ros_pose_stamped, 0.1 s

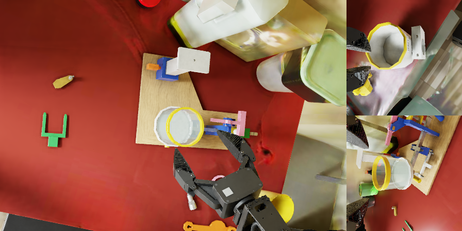R 426 28 194, 57 43 -70, -61 79 -1, 92. L 232 560 137, 25 13 -96, -54 84 -2, 26. Camera 366 336 868, 12 -35 -93, 28 -89 37
right_pose: {position: {x: 0.4262, y: 0.0284, z: 0.1942}, orientation: {x: -0.297, y: 0.873, z: 0.121, w: 0.367}}
right_gripper: {position: 0.0919}
left_pose: {position: {x: 0.2316, y: 0.5601, z: 0.1371}, orientation: {x: -0.279, y: 0.950, z: 0.029, w: 0.139}}
left_gripper: {position: 0.0260}

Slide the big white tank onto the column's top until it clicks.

right_pose: {position: {x: 0.4262, y: 0.0285, z: 0.1942}, orientation: {x: -0.297, y: 0.873, z: 0.121, w: 0.367}}
right_gripper: {position: 0.0924}
left_pose: {position: {x: 0.1998, y: 0.5615, z: 0.1432}, orientation: {x: -0.303, y: 0.944, z: 0.037, w: 0.126}}
left_gripper: {position: 0.0272}
